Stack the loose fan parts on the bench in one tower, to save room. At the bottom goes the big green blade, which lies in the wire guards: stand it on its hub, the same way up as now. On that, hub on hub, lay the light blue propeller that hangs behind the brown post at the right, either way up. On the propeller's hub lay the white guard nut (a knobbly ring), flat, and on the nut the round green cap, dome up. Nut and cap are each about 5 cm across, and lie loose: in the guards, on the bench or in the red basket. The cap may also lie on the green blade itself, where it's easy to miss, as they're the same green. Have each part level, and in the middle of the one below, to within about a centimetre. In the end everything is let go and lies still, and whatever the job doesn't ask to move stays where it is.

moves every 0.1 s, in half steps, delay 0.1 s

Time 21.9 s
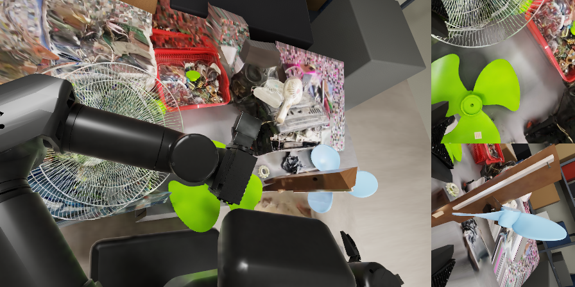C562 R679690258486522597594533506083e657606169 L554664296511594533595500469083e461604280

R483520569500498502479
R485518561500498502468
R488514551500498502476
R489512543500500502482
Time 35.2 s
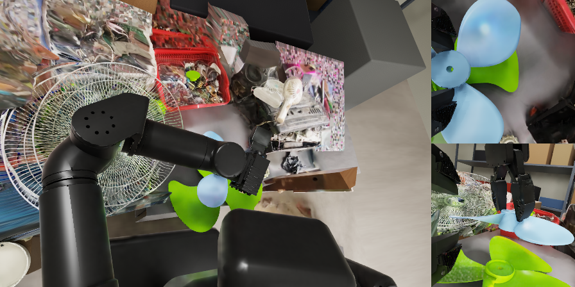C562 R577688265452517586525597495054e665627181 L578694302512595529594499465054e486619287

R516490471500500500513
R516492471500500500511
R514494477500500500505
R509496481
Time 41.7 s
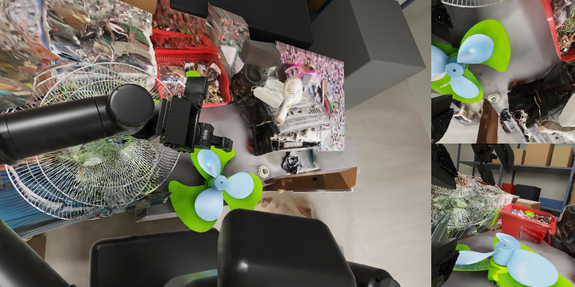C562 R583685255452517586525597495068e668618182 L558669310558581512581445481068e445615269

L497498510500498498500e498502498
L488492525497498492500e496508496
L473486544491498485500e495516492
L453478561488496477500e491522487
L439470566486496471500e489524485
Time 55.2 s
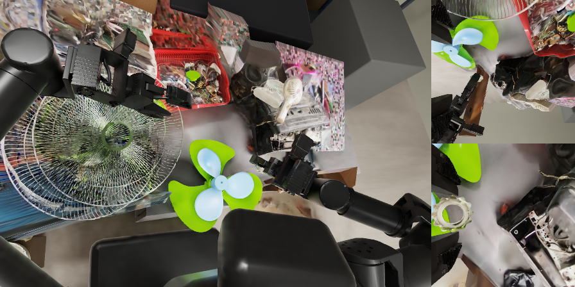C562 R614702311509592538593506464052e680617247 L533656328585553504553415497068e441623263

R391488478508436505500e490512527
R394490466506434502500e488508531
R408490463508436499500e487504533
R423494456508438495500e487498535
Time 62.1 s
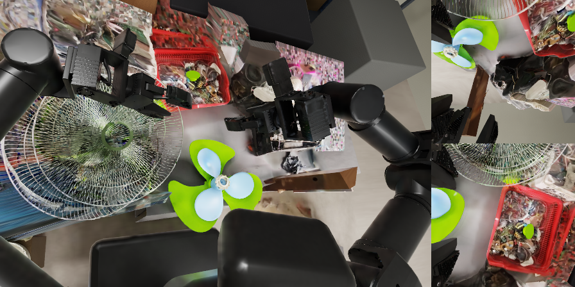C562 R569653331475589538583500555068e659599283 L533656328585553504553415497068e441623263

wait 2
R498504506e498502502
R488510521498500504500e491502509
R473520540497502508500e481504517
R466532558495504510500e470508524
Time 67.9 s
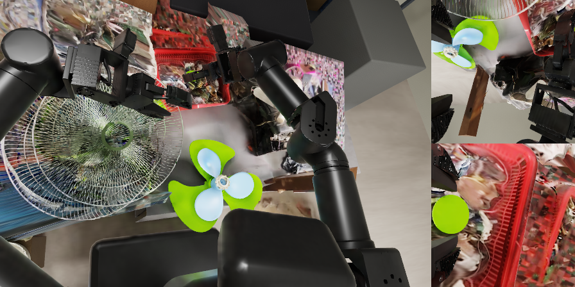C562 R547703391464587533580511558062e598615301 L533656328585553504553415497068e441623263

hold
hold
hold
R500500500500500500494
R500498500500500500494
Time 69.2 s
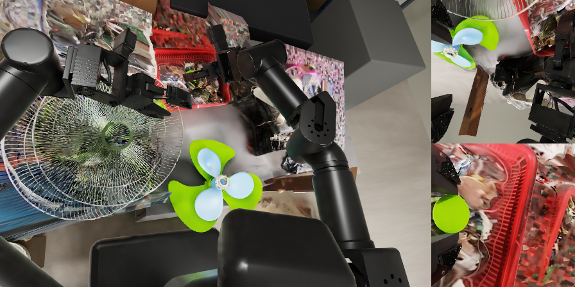C562 R547703391464587533580511558053e597615301 L533656328585553504553415497068e441623263

hold
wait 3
R500496500
R500492500
R500484500
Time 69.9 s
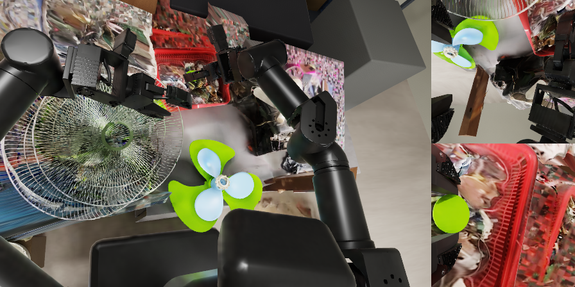C562 R548702391464587533580511558053e598615301 L533656328585553504553415497068e441623263

R500480498
R500470496
R500460494
R505444484
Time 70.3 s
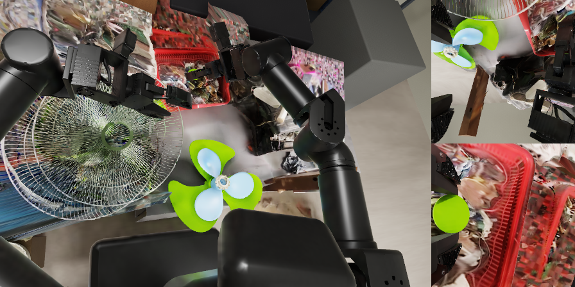C562 R549698390465587533581511558053e603612302 L533656328585553504553415497068e441623263

R510436475
R515422465
R511410457
R504440474
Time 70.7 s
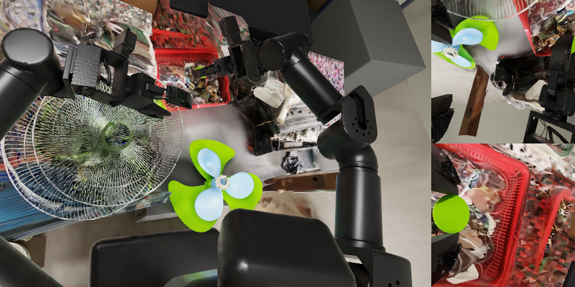C562 R552685385465588533581511557053e615605302 L533656328585553504553415497068e441623263

R495476492
R494502496
R498502498
hold
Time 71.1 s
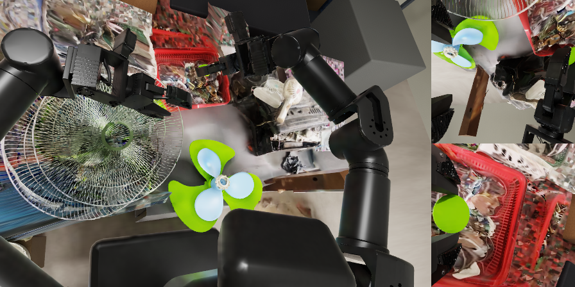C562 R553680383464587534581511558053e620602302 L533656328585553504553415497068e441623263

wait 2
R488498499502500504500e502504500
R464490503503504512500e502514500
R435474511504512522500e500526500
R413458516502522532500e498538500
R408444519499530540500e498546500
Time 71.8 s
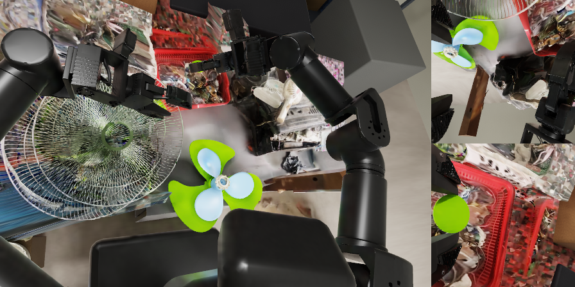C562 R544677385458582538583518553053e620606302 L533656328585553504553415497068e441623263

R422434524495538544500e502552496
R448432528489544543500e504556494
R478438528483548541500e505558492
R502450524475548538500e507556490
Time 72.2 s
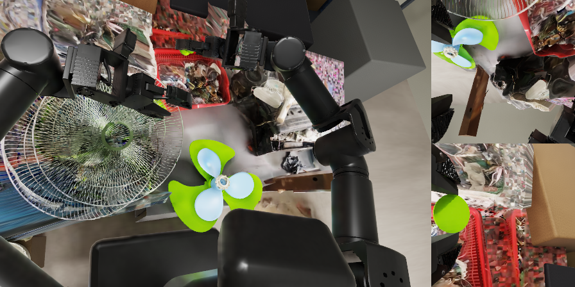C562 R531664390448571548586544527053e620615301 L533656328585553504553415497068e441623263

R523464520471544534500e507550488
R533478514472536528500e507542488
R530490506476528520500e505534490
R520494503485516513500e502520494
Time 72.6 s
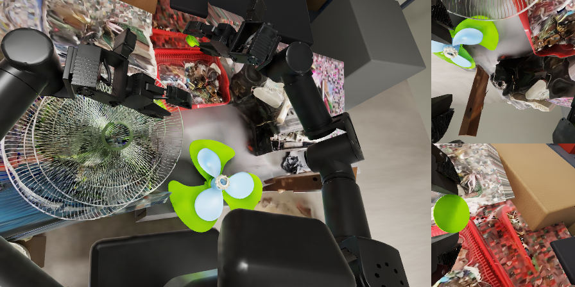C562 R536658393448570549578563493053e622625299 L533656328585553504553415497068e441623263

R506496500493506508500e500508498
hold
hold
hold
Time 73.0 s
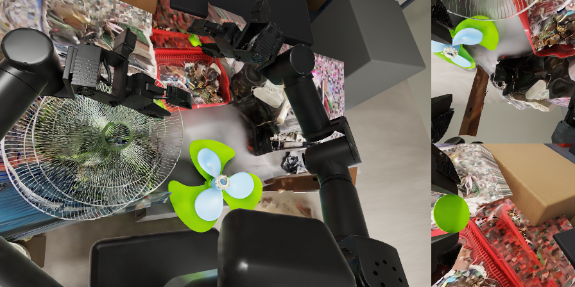C562 R537657393447570548574565487053e622627298 L533656328585553504553415497068e441623263

hold
R496502498498502502500e500504498
R477502486495502512500e498518494
R452504468490502523500e497540488
R433504451483506535500e496562478
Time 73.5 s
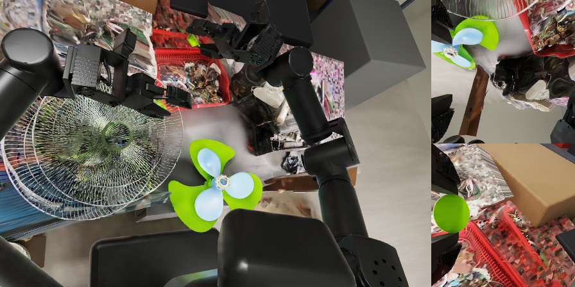C562 R535658392444568548570569484053e622630297 L533656328585553504553415497068e441623263

R429500437477510542500e496578468
R435496429470512550500e497590456
R450492424466516556500e498598442
R475490426458522557500e499602428
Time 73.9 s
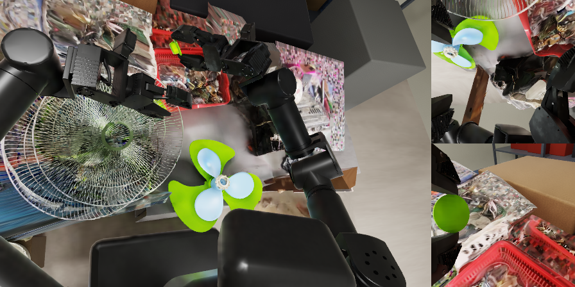C562 R522657380428556542544583465053e621645290 L533656328585553504553415497068e441623263

R502492426454526557500e500602414
R529496432450530556500e503596402
R553508432448530552500e506588392
R573516433446530546500e506576386
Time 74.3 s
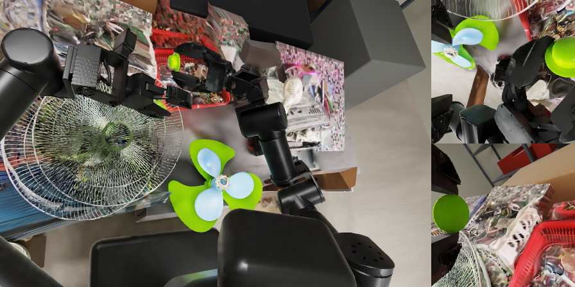C562 R522656367418540540507577437053e621662276 L533656328585553504553415497068e441623263

R583524432449530540500e507564384
R587528432451528536500e507552384
R583532432456524531500e506538390
R577532436462522523500e505526402
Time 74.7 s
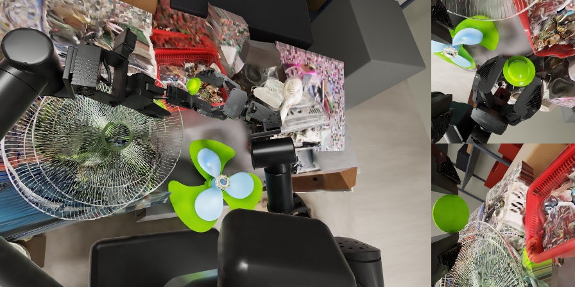C562 R537660354416531544472545415053e622675253 L533656328585553504553415497068e441623263

R562526442471518516500e504518418
R545520455479512510500e505510438
R528510472487508507500e503504464
R513504489494504502500e501502484
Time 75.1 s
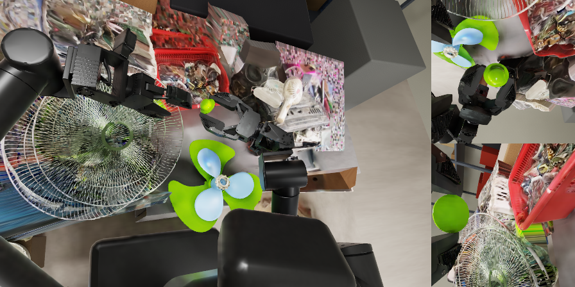C562 R550667342418531548457521412053e623679237 L533656328585553504553415497068e441623263

hold
hold
R498496500
R498496500
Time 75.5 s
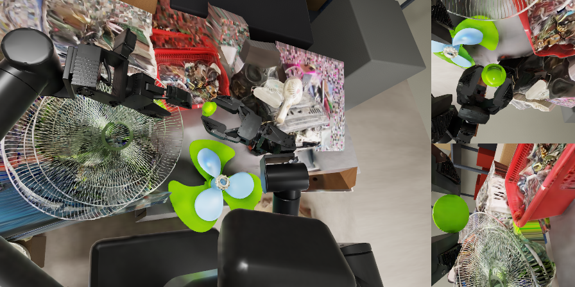C562 R551667341418531548456519412053e624680235 L533656328585553504553415497068e441623263

hold
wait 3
L506504504502500502500e504498504
L521514512506502502500e509496511
L541522521514502505500e515494517
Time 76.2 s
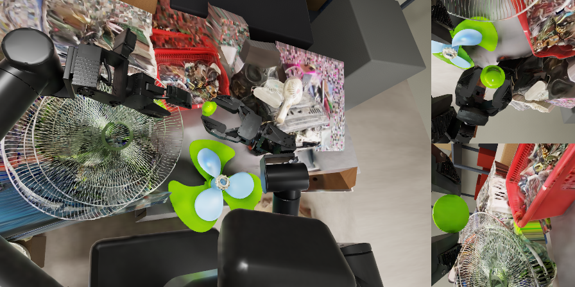C562 R551667341418531548456519412053e623680235 L533657329585553504553415496068e441623263

L554528530522504506500e518494521
L560526533528506506500e522492524
L562522531530510504500e522490524
L558514524530512502500e520488522
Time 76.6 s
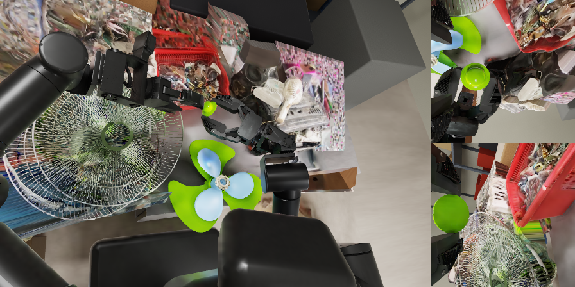C562 R551667341418531548456519412053e623680235 L543662335583554511556419481068e445622267

L547510518526510502500e517490517
L531504508518508501500e509494511
L514502501508504503500e506498504
L506500500
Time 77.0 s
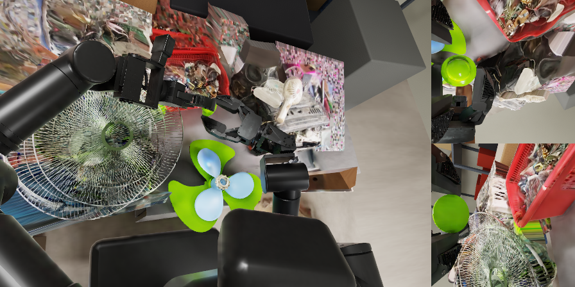C562 R551667341418531548456519412053e623680235 L551664339583553515555424466068e448620270

L502498500
L504496498
hold
hold
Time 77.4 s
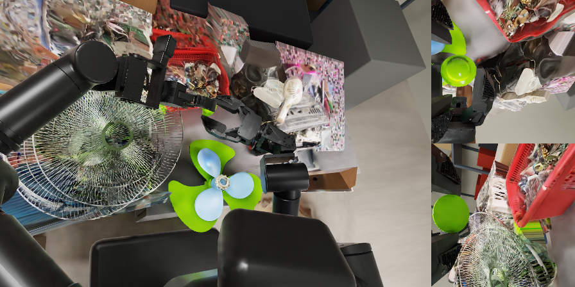C562 R551667341418531548456519412053e623680235 L551664339583554515555424465068e449620271

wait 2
L514508503e508504505
L538524507e523512514
L544532505e527516516
L524524498e515510509
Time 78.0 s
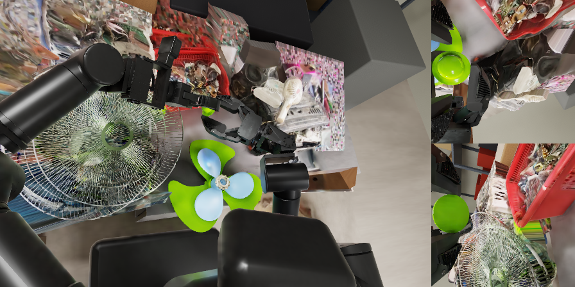C562 R551667341418531548456519412053e623680235 L556665340583553515555424465068e450621272

L504510500
L498504502
L498504500
L498504500
L498504500
hold
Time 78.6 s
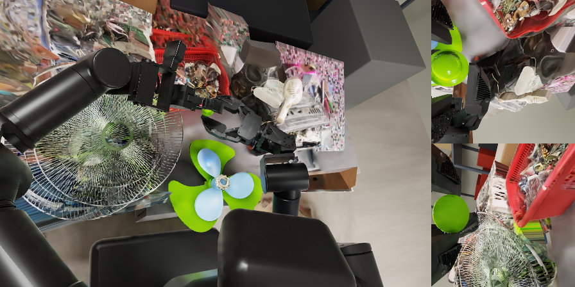C562 R551667341418531548456519412053e623680235 L558667340583554515555424465068e452622273

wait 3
L498500500500500500494
L496500500500500500494
L496500500500500500487
L498500500500500500489
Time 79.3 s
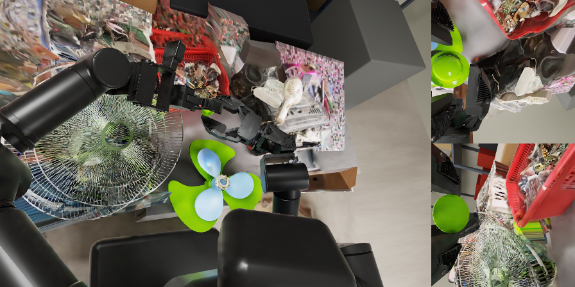C562 R551667341418531548456519412053e623680235 L558668340583554515555424465064e452622273

L500500500500500498492
hold
hold
hold
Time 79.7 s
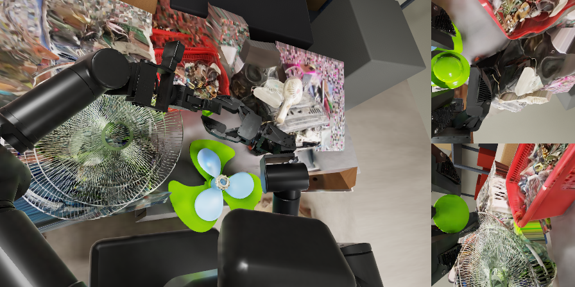C562 R551667341418531548456519412053e623680235 L557668339583553514555424465055e452622273

hold
L500500500500500500494
L500500500500500500494
L500500500500500500490
L500500500500500500493
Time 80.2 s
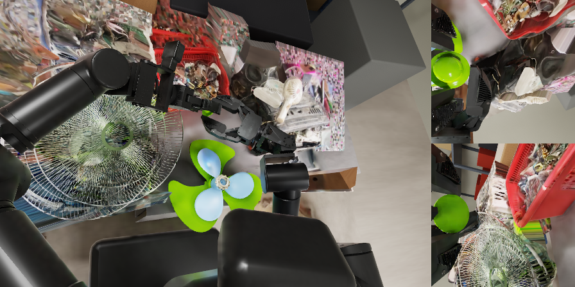C562 R551667341418531548456519412053e623680235 L557668340583553515555424465052e452622273

L500500500500500500494
L500500500500500500495
L500500500500500500495
L500500500500500500504
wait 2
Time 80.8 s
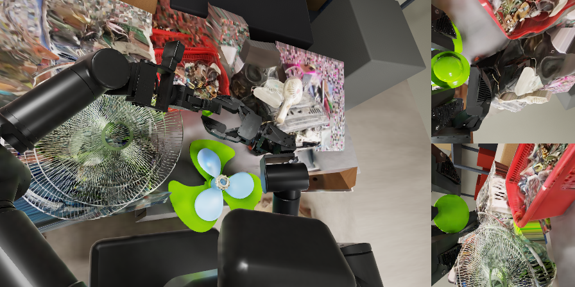C562 R551667341418531548456519412053e623680235 L557668340583553515555424465050e452622273

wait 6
R500500500500500502516
R500500500500500502516
R502502500500500500513
R504506502500500498506
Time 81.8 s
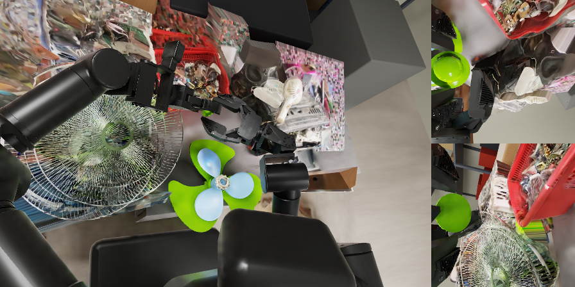C562 R551666341418530548456519412064e623680235 L557668340583553515555424465050e452622273

R504504502
hold
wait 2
R517496491
R534494480
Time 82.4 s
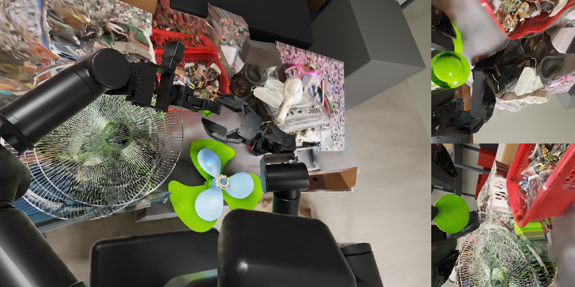C562 R552667341418531548456519412068e624680235 L557668340583553515555424465050e452622273

R554486476502502500500
R566482477502504498500e503502464
R553484486e492504473
R541476515508512497500
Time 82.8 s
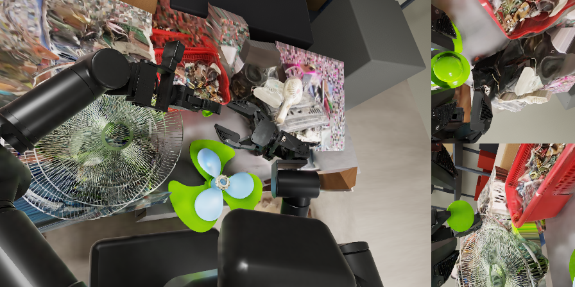C562 R562664337419532549455520413068e626679230 L557668340583553515555424465050e452622273

R541470539515518493500
R534472535515514493500
R533470537515514493500
R541466543517516491500
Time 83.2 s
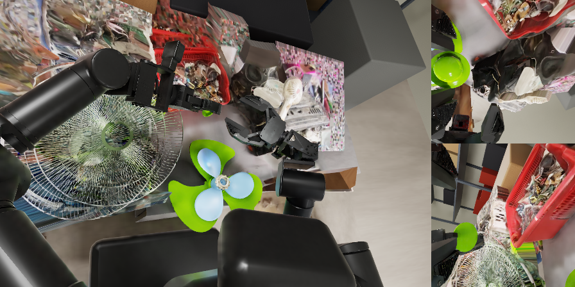C562 R570660342425531559448529420068e626679230 L557668340583553515555424465050e452622273

R533470537515514493500
R533470539513514493500
R533472539513514491500
R533472539513514493500e523492518
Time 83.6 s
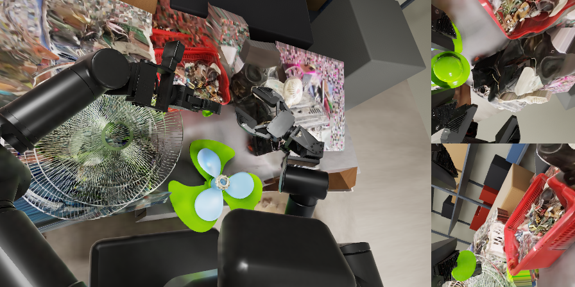C562 R577655350434529570442539429068e627679233 L557668340583553515555424465050e452622273

R516484521508508497500e519494507
R513488515506506496500
R513488517506506496500
R515486519506506496500
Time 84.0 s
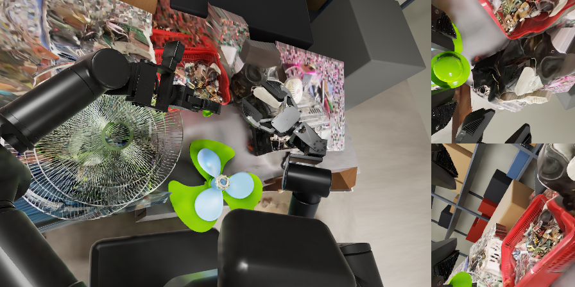C562 R581652355439527575439545435068e630678235 L557668340583553515555424465050e452622273

R511488515504506496500
R509490513504506496500
R507490511
R505490510504502498500
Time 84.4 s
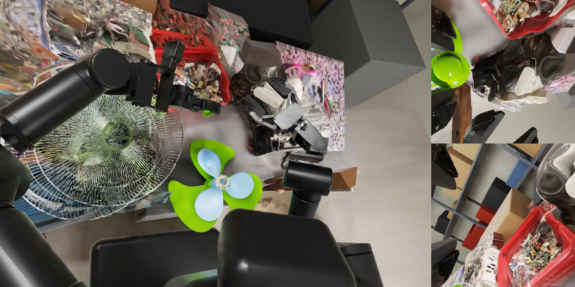C562 R585649358444526579437549439068e630678237 L557668340583553515555424465050e452622273

R507492511504504498500e514496503
R509492511504504498500e514494503
R504496504
hold
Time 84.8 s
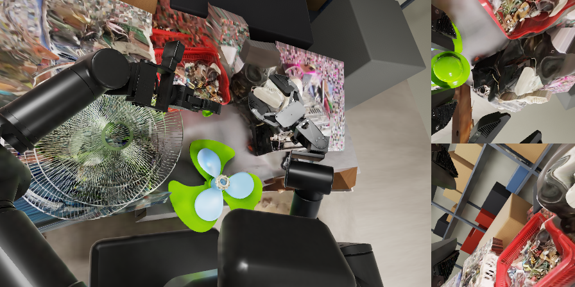C562 R586648360446525580437551442068e632677238 L557668340583553515555424465050e452622273

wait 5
L526518474503510510500e515498511
L581564406513538535500e549490536
L629606327533570563500e594480561
L628624291554590578500e627470568
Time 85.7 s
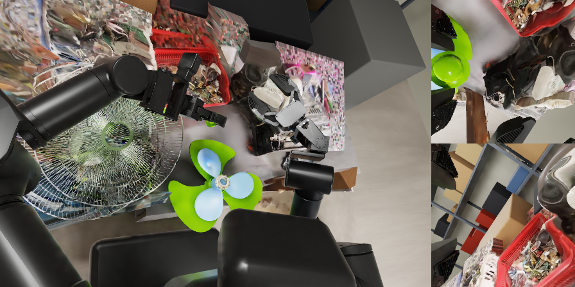C562 R586648360446524581437551442068e632677238 L566677329574567507561438451050e458621277

L586612310567592573500e636464558
L549582359566582557500e621464541
L520546417548554534500e581474522
L507518466521524514500e535488509
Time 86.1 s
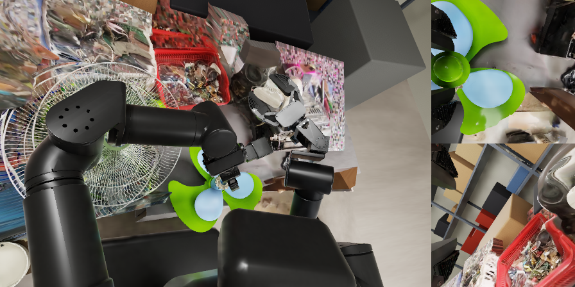C562 R586648360446524581437551442068e632677238 L582696296540591509535494407050e481616287

L498506494506506504500
hold
hold
hold
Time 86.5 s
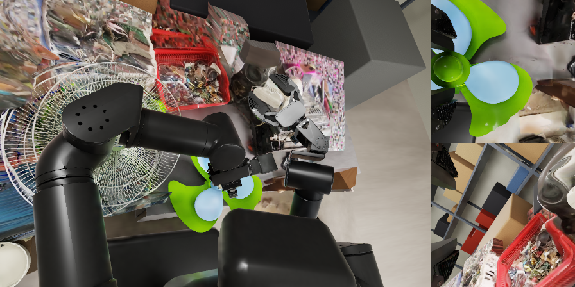C562 R586648360446524581437551442068e632677238 L583698294538592512529501404050e485615288

hold
L500514500e502508500
L502542500e502526496
L502552496e504532496
L501532492e502520498
L500508496
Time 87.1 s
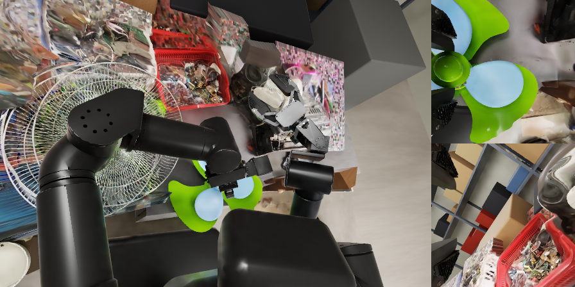C562 R586648360446524581437551442068e632677238 L583704294537592513529501404050e485618287

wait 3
L502502498
L502504500
L500504500
L500506500
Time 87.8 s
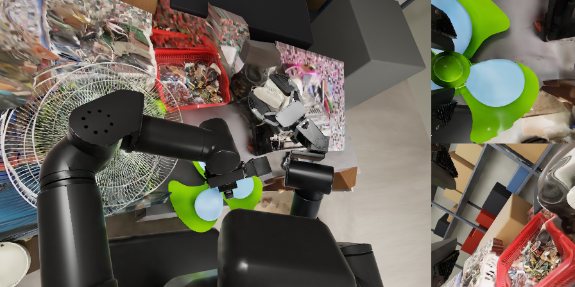C562 R586648360446524581437551442068e632677238 L583705294537592512529501404050e485619287

L500506500
L498506500
L500506500e498518496
L500508498e498522496
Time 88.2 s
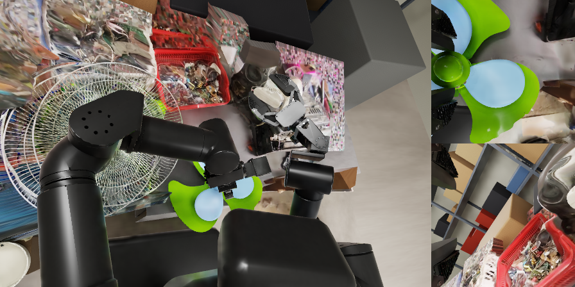C562 R586648360446524581437551442068e632677238 L583706294537592512529501404050e485619287

L500506500
L498504502
L498506502
L500500500
